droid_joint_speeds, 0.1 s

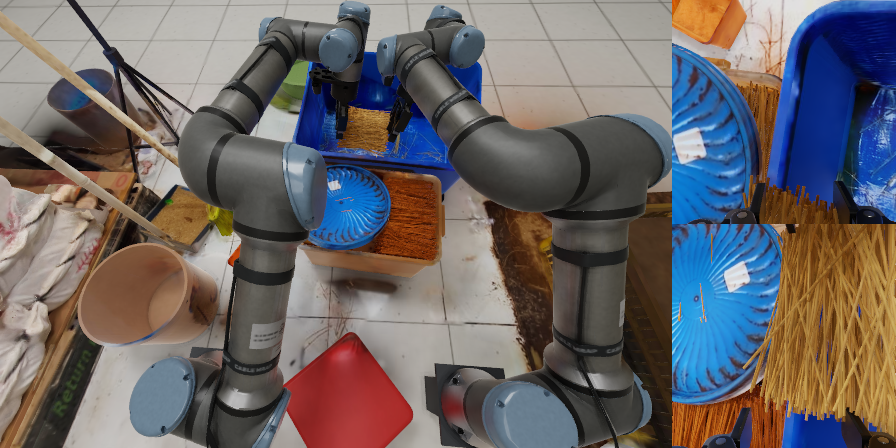R joints -73 -140 -48 -101 115 -76, 705 -113 372, -40 31 -86, 91 3 -41, 63. L joints -101 -142 -42 -100 94 -106, 721 46 366, -22 12 -97, 97 8 -22, 50. Camera 71 -3 1015, 44 5 -89, 6 -100 -3

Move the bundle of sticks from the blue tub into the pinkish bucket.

[0.05, 0.05, -0.11, 0.01, 0.04, 0.05, 0.27, 0.03, 0.11, -0.20, 0.02, 0.01, 0.06, 0.44]
